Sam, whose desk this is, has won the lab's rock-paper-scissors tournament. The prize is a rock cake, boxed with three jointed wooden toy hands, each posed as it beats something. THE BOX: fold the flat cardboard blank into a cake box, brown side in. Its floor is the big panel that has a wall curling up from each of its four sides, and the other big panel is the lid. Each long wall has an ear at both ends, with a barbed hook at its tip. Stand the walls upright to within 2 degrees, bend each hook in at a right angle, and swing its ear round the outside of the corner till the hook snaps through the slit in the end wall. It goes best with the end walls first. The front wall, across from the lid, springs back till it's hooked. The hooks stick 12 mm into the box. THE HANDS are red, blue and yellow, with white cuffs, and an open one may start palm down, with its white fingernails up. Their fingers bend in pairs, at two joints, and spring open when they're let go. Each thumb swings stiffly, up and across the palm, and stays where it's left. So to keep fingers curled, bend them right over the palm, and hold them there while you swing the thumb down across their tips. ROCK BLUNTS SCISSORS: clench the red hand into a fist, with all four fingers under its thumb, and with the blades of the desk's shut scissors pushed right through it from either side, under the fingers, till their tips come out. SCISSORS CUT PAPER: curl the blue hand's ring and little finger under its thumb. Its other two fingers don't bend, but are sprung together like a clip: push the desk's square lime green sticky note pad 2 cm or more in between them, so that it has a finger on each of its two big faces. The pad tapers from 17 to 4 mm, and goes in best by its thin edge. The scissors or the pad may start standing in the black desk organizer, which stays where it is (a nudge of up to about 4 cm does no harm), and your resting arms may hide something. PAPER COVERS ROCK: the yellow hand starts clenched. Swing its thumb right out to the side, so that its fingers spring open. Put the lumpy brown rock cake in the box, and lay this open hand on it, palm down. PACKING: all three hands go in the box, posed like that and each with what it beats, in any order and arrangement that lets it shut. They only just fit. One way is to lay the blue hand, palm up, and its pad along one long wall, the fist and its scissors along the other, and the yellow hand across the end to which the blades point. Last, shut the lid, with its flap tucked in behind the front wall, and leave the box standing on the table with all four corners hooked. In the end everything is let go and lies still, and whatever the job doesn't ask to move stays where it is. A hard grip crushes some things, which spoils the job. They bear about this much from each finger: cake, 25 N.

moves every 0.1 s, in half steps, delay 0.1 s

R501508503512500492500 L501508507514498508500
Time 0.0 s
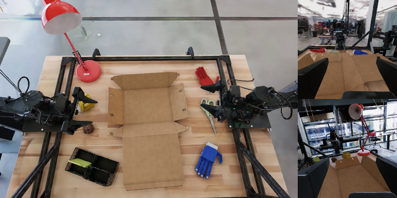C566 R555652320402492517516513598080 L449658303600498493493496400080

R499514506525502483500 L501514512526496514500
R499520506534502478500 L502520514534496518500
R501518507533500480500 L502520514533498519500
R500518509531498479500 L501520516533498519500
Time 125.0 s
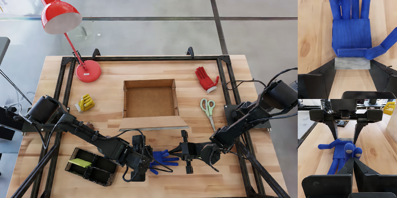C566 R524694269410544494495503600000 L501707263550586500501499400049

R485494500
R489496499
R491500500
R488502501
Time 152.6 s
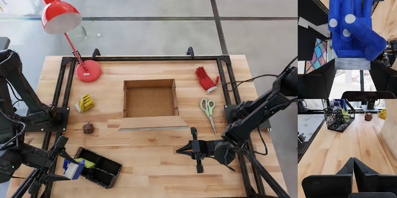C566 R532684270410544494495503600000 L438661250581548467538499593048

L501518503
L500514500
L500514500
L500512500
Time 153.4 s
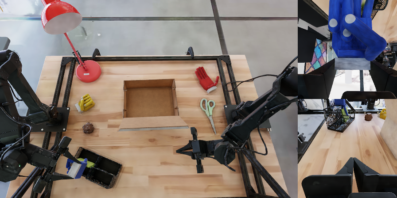C566 R532684270410544494495503600000 L438666251581548467538499593048

L500506500
hold
hold
hold
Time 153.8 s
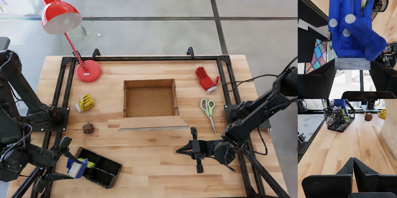C566 R532684270410544494495503600000 L438667251581548467538499593048

L500488500
L500476500
L498466499
L499460497
L501452498
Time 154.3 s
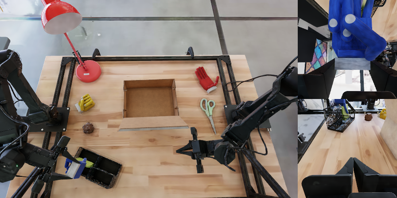C566 R532684270410544494495503600000 L438663251581548467538498592048

L500442500
L500438500
L500440500
L501462498
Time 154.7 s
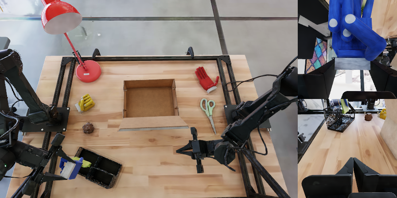C566 R532684270410544494495503600000 L438653251581548467538498592048

L500488500
hold
hold
hold
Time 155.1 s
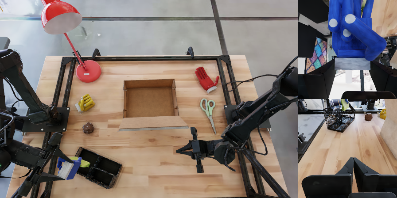C566 R532684270410544494495503600000 L438649250581548467538499592048

hold
L502498501497500501490
L503496503494496504490
L505496509489494506490
L508496512484490510490
L510496518481486513490
L511494520475482517490
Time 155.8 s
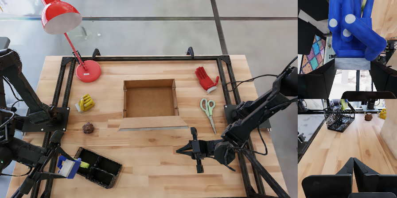C566 R532684270410544494495503600000 L439648252581550468533508594048

L513492526469480519490
L513490530466476522490
L511490534463474523490
L509488537458472525490
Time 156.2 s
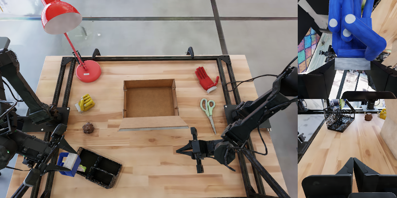C566 R532684270410544494495503600000 L441646258579554469515532594048

L507488538455468526490
L503488541453466527490
L501486542452464529490
L500486544449462530490
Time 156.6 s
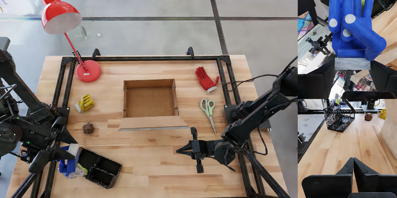C566 R532684270410544494495503600000 L443644266576558470486559579048

L495486544447462529490
L491484544447460529490
L487484543447460529490
L482484540445458528490
